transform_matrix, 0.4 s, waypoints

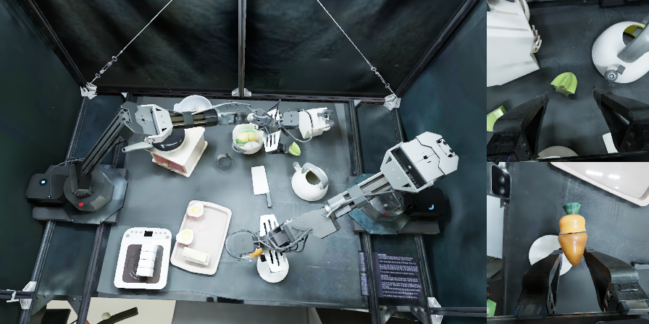R -171 -81 90, -6 30 -95, 98 20 0, 26. L 193 -171 77, -4 -67 -74, -100 4 1, 62. Camera -320 -19 1040, 41 0 -91, 3 -100 2
right matrix: -0.195 0.979 -0.059 -0.171 0.931 0.204 0.303 -0.081 0.308 0.004 -0.951 0.090; gripper: 0.026
left matrix: -0.022 -0.999 -0.035 0.193 -0.741 0.040 -0.671 -0.171 0.672 0.011 -0.741 0.077; gripper: 0.062

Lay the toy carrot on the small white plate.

right matrix: -0.251 0.965 -0.074 -0.200 0.921 0.261 0.289 -0.146 0.298 0.004 -0.955 0.071; gripper: 0.011
left matrix: -0.023 -0.999 -0.035 0.193 -0.741 0.041 -0.671 -0.171 0.672 0.011 -0.741 0.077
